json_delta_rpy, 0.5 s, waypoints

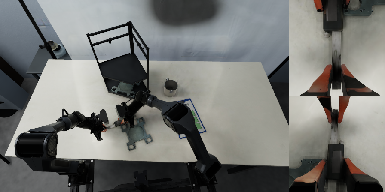R 270 119 20, -27 58 -77, 92 39 -2, 30. L 225 216 13, 12 -34 -93, -92 -39 2, 14. Camera -102 -38 920, 52 2 -86, 2 -100 -2

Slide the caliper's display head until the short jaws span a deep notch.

{"right": {"position": {"x": -3.3, "y": 8.2, "z": -2.0}, "rotation": {"roll": 0.0, "pitch": -0.2, "yaw": 0.2}, "grip": 0.18}, "left": {"position": {"x": 2.0, "y": -2.7, "z": 1.0}, "rotation": {"roll": -0.1, "pitch": -0.4, "yaw": 0.5}, "grip": 0.00}}
